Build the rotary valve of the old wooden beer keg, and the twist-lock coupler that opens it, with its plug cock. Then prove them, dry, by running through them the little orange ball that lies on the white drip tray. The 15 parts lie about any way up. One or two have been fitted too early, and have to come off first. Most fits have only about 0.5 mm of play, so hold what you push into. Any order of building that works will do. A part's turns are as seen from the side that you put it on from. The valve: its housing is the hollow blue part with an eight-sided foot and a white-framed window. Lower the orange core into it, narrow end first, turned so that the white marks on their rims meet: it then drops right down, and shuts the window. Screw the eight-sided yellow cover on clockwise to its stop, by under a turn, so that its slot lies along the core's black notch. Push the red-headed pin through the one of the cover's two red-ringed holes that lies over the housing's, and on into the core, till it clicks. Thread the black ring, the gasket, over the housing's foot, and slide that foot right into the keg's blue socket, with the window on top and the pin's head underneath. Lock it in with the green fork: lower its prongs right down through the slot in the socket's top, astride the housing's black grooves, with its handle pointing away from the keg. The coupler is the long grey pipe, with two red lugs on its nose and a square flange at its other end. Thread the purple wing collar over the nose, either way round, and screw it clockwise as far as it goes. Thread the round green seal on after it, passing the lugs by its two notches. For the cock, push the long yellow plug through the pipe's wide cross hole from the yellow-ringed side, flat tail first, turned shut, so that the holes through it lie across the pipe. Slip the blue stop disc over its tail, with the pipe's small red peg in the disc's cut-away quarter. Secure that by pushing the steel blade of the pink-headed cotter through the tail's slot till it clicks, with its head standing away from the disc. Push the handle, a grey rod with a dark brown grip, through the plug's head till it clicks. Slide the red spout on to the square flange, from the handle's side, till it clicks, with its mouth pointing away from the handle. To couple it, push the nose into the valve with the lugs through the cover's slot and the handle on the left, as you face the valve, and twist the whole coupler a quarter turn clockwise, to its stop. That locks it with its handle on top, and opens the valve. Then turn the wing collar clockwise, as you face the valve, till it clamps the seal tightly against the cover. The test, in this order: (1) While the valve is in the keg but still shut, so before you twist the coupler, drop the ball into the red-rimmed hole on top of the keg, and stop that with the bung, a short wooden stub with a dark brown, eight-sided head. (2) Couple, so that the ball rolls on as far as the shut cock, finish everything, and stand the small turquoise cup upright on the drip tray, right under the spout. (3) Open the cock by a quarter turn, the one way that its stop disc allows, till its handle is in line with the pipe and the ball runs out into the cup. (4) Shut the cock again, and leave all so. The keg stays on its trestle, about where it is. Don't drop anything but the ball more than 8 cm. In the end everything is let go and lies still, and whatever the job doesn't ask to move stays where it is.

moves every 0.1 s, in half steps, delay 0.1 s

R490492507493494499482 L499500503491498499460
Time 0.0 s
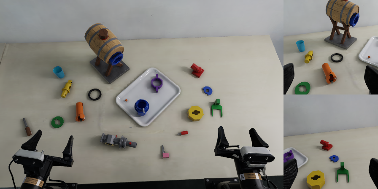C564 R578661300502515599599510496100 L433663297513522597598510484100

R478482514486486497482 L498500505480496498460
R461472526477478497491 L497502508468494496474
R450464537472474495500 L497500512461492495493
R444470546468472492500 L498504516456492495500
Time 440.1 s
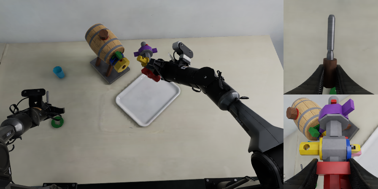C564 R511654354438554557567574502042 L405698336485583554599512509016

L546460537524524505490
L553456538524528505490
L562452538526530504490
L556458535523526503490
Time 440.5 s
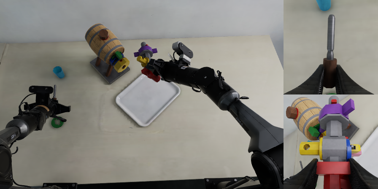C564 R511654354438554557567574502042 L413694341490576565599515497016

L560454533524526505490
L566452532526528504490
L560456528522526506490
L565452529524528505490
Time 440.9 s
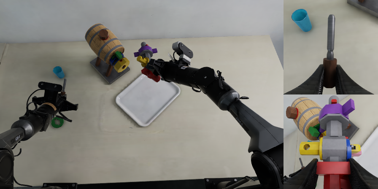C564 R511654354438554557567574502042 L423689346499568573597518484016

L573448527524532505490
L565452524524528505490
L569448524526530504490
L574444525526530504490
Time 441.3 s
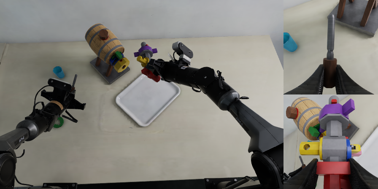C564 R511654354438554557567574502042 L433684349510561579593522472016

L569448523523528503490
L573446523526530504490
L578440525528534503490
L573444523526530504490
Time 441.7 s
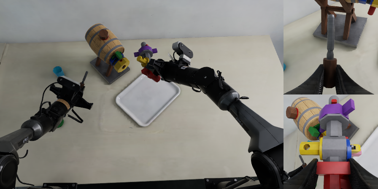C564 R511654354438554557567574502042 L444680351521554582588526460016

L577448521524532505490
L582452519524532505490
L573460517521528504490
L577462517522532506490
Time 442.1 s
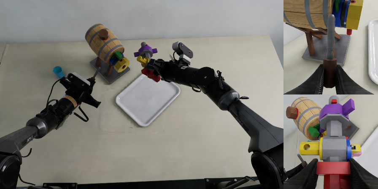C564 R511654354438554557567574502042 L456674353534545582580533449016

L582462519522534506490
L571466517519530505490
L575470518522532506490
L578474519522532506490
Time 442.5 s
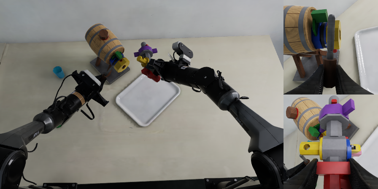C564 R511654354438554557567574502042 L467670355546539579569540440016

L568476516520528507490
L561476515518524505490
L553476516515518504490
L548478516513516505490
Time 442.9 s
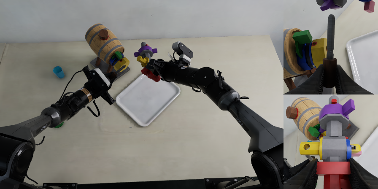C564 R511654354438554557567574502042 L477669357556535575559547434016

L538480512511512504490
L530476509508508503490
L525474509507504501490
L523474508
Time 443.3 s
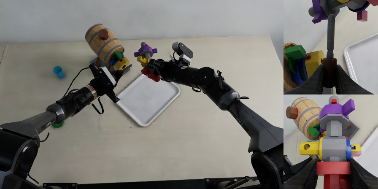C564 R511654354438554557567574502042 L482668358559534573554551433016

L518476507
L517474508
L517472508
L515470509
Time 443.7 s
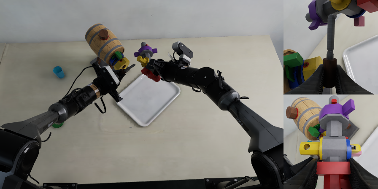C564 R511654354438554557567574502042 L485667358560534572552552432016

L512472508
L508474508
L505476507
L502476506
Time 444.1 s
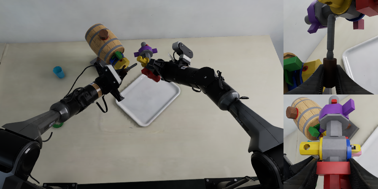C564 R511654354438554557567574502042 L486666358560535572552552432016

L502476506
L502480506
L502484504
L501492502
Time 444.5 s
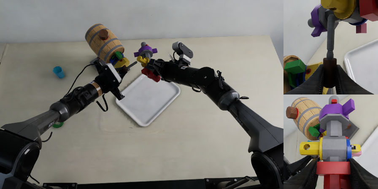C564 R511654354438554557567574502042 L486664359560533573553552433016

hold
hold
hold
L505502496494496501490
L508504492489490500490
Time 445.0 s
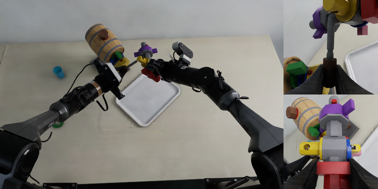C564 R511654354438554557567574502042 L487663359560533573553552433016

L509506492487486501490
L504506494491490499490
hold
hold
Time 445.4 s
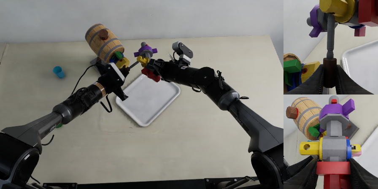C564 R511654354438554557567574502042 L488664358555537575557548434016

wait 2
L500500500
hold
L502498499
L504498500
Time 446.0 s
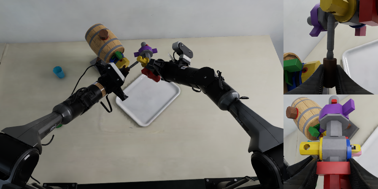C564 R511654354438554557567574502042 L488664358555537575557548434016

L507494501
L509492501
L510490502
L512490502
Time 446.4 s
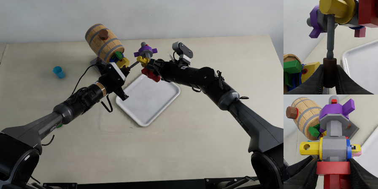C564 R511654354438554557567574502042 L489664358555538575557548434016

L510492502
L507494501
L506496499
L506496499
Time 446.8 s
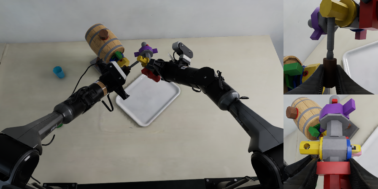C564 R511654354438554557567574502042 L489663358554538575557549434016

L506496499
L506498499
L506498499
L504498498
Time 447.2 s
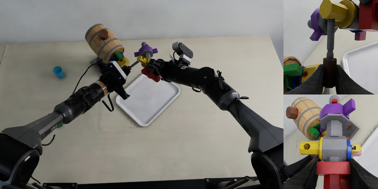C564 R511654354438554557567574502042 L489663358555538575557548434016

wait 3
L507494501
L514486503
L521480504
L522480506
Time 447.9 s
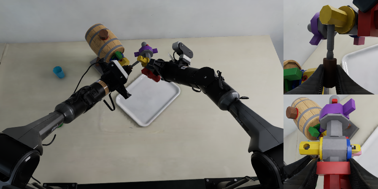C564 R511654354438554557567574502042 L491661359555537575558548434016

L527474506
L530470504504504498490
R497500497 L535464505507504497490
R493500494 L541460504507506495490
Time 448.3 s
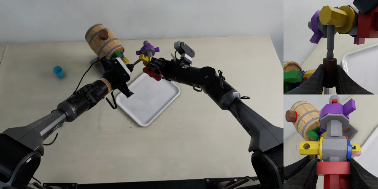C564 R512654356440554559567574501042 L492660359552541575558548434016

R493502494 L540460502508506494490
R492504491 L540460502508508492490
R491504489 L541460500510508493490
R489504490 L541458500509508492490
